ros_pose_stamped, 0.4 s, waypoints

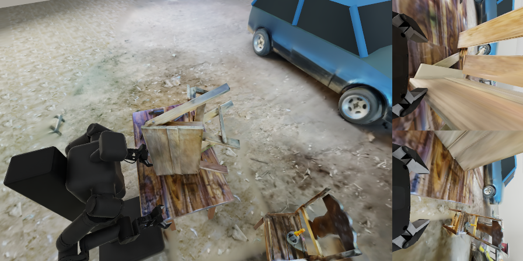R 254 -224 137, 79 14 -59, 15 -99 -4, 107. L 257 218 148, 81 -15 -57, -18 -98 1, 107. Camera 288 -632 1431, 23 61 -76, 94 -35 0
right_pose: {position: {x: 0.2544, y: -0.2239, z: 0.1367}, orientation: {x: -0.891, y: -0.057, z: -0.449, w: 0.049}}
right_gripper: {position: 0.1066}
left_pose: {position: {x: 0.2571, y: 0.2182, z: 0.1484}, orientation: {x: 0.882, y: -0.076, z: 0.463, w: 0.045}}
left_gripper: {position: 0.1066}

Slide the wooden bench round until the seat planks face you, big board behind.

right_pose: {position: {x: 0.2872, y: -0.1961, z: 0.1359}, orientation: {x: -0.880, y: -0.102, z: -0.458, w: 0.074}}
right_gripper: {position: 0.0573}
left_pose: {position: {x: 0.2517, y: 0.2217, z: 0.1509}, orientation: {x: 0.864, y: -0.120, z: 0.484, w: 0.073}}
